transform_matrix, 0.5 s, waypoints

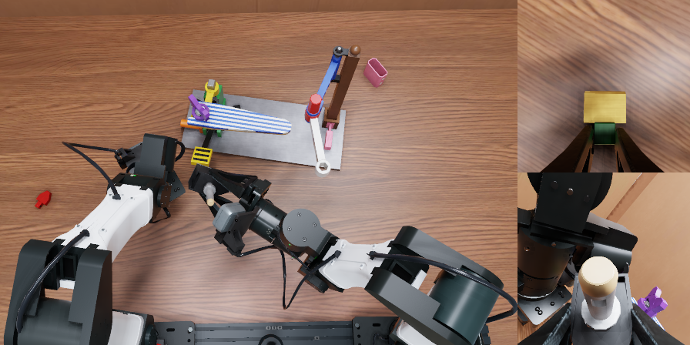R 257 107 188, 56 83 5, 61 -46 64, 40. L 302 239 21, 33 19 -93, 50 -87 0, 15. Camera 27 32 912, 33 -1 -95, -2 -100 0
right matrix: -0.558 0.613 0.560 0.257 0.328 -0.457 0.827 0.107 0.762 0.645 0.054 0.188; gripper: 0.040
left matrix: 0.802 0.500 0.326 0.302 0.462 -0.866 0.192 0.239 0.378 -0.003 -0.926 0.021; gripper: 0.015

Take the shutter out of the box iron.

right matrix: -0.562 0.608 0.560 0.256 0.328 -0.458 0.826 0.107 0.759 0.648 0.058 0.188; gripper: 0.000
left matrix: 0.796 0.512 0.323 0.301 0.474 -0.859 0.194 0.240 0.377 -0.001 -0.926 0.018; gripper: 0.051
